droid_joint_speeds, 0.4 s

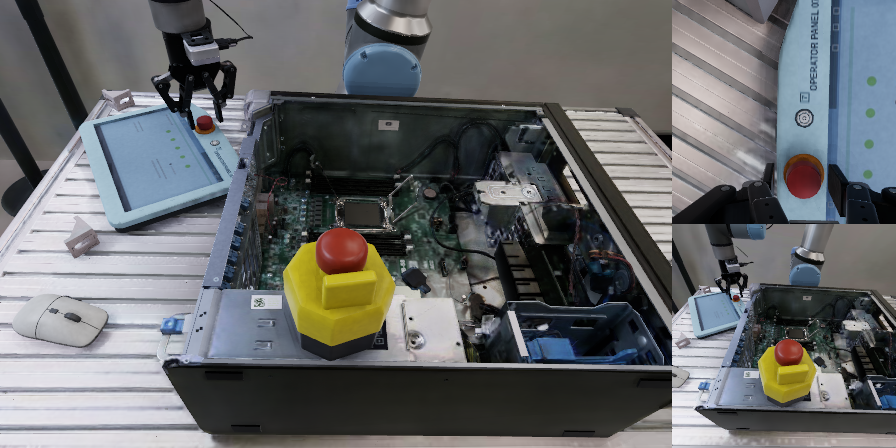R joints -4 -99 144 -135 -92 57, 314 108 53, 0 0 -100, 87 49 0, 48. Camera 111 772 480, -5 -69 -73, -100 3 5

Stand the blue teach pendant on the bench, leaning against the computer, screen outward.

[-0.01, -0.01, -0.01, 0.02, 0.02, -0.01, 0.91]
